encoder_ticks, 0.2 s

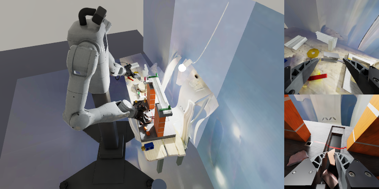R joints -106 -61 51 -99 27 18 -21, 309 -81 44, 66 26 -70, 37 -93 0, 20. L joints 132 -41 -66 -99 -65 -35 44, 203 424 64, 65 49 -58, 65 -76 9, 74. Camera 272 -894 1058, -1 73 -69, 100 1 0
836,1358,2625,925,2352,2250,1812,20,3549,1578,1294,919,1312,1655,2552,74

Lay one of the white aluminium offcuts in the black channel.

836,1358,2625,925,2352,2250,1812,0,3509,1516,1355,1010,1468,1618,2591,75
